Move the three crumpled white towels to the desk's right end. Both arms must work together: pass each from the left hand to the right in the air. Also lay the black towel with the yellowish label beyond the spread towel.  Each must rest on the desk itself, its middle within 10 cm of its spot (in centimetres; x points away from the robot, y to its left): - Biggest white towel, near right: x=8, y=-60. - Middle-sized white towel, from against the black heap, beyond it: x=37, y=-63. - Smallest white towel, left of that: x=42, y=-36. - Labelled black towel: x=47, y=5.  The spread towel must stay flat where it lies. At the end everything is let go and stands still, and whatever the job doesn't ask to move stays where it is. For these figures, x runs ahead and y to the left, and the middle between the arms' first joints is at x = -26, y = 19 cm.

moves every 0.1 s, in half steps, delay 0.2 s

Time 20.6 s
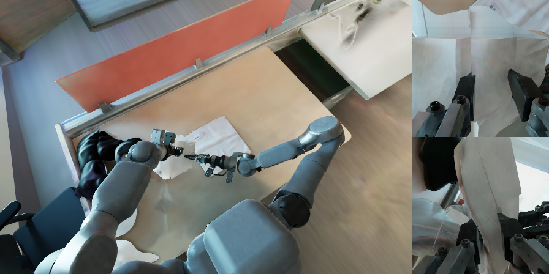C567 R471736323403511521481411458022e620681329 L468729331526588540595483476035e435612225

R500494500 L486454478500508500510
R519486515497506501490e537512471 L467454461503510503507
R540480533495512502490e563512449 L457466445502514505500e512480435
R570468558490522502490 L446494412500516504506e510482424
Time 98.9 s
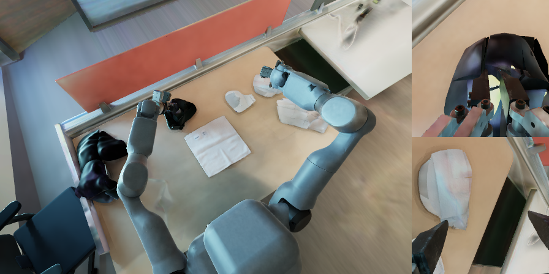C567 R595728445521571567520430568087e603629317 L450759411522577560594499467012e434680278

R504496500 L494518504
L493508501e500518500
L494506499
L494504499
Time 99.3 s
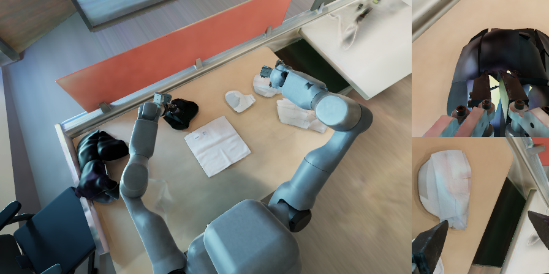C567 R595728445521571567520430568087e599627317 L450762412522576561594500467011e433684278

L494504499
L494504499
L495502498
L496502498
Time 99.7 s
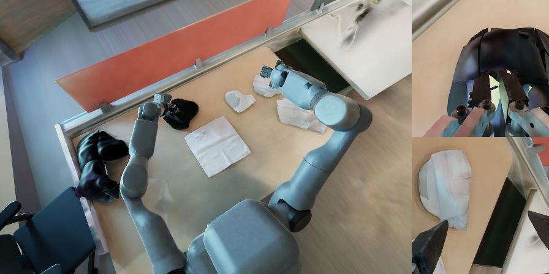C567 R595728445521571567520430568087e598627317 L450762412522576561594499467011e433685278

hold
hold
hold
L499498502500500500538
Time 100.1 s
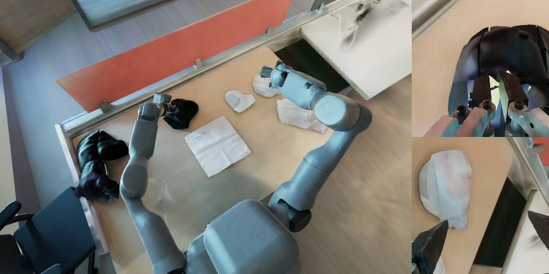C567 R595728445521571567520430568087e598627317 L449763412522576561594499467011e433685278

L500498500500500500538
L502496501500500500532
L501492503500502500514
L495470496
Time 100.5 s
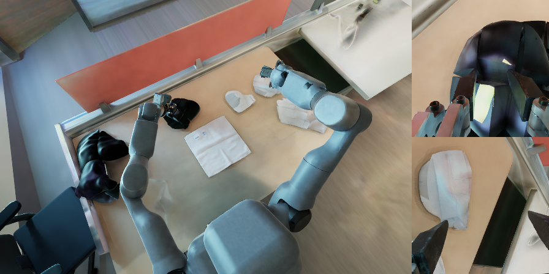C567 R595728445521571567520430568087e598627317 L449763412521577560595499467045e433685277

L494450489
L488424473
L489410457e448418455
L481408436503500499517e437406436
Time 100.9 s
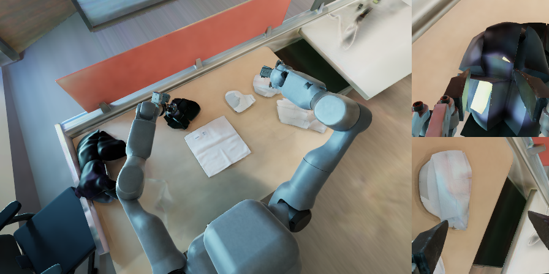C567 R595728445521571567520430568087e598627317 L447756408521577560595499467048e428679273

L472414417501502503517
L473432415499502502523
L486440425500504500514
L494454445501504498514e484432449
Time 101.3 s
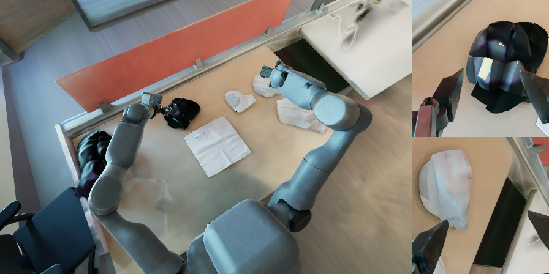C567 R595728445521571567520430568087e598627317 L440740394520577560595500468066e417665261

L492462459503502499508e499430464
L490480478
L493494490
hold
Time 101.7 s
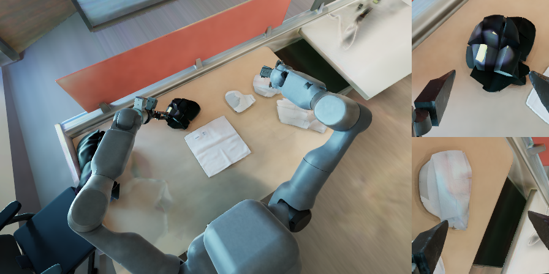C567 R595728445521571567520430568087e598627317 L439733386522576561594499467079e413656253

L501496503
L499494502
L499494502
L499496502
hold
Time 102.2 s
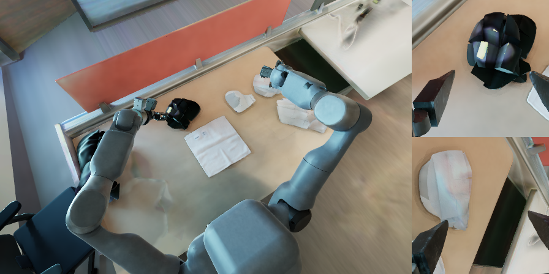C567 R595728445521571567520430568087e598627317 L439733385522577561594499467080e413655252

hold
hold
hold
hold
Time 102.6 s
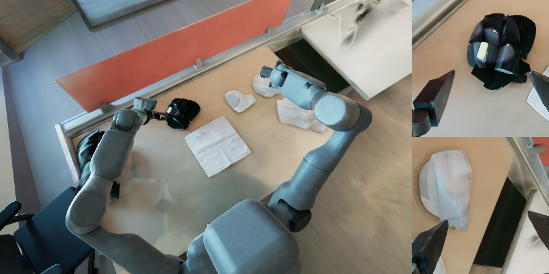C567 R595728445521571567520430568087e598627317 L439733385522576561594499467080e413654252

hold
hold
hold
hold
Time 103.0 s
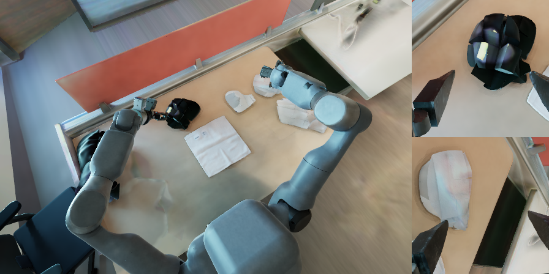C567 R595728445521571567520430568087e598627317 L439733385522576561594499467080e413654252

hold
hold
hold
hold
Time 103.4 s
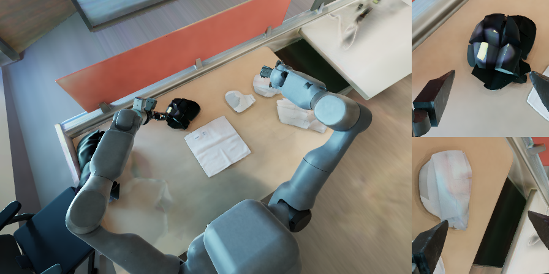C567 R595728445521571567520430568087e598627317 L439733385522576561594499467080e413654252

done
